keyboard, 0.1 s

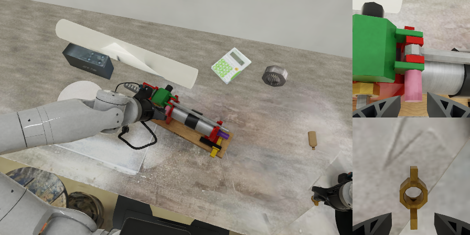R 511 907 60, 0 100 0, 91 0 -41, 35. L -53 779 357, 46 80 38, 84 -26 -47, 31. Camera 965, 0 92 39, 100 0 0

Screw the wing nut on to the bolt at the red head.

R> a1 f9 L> x1
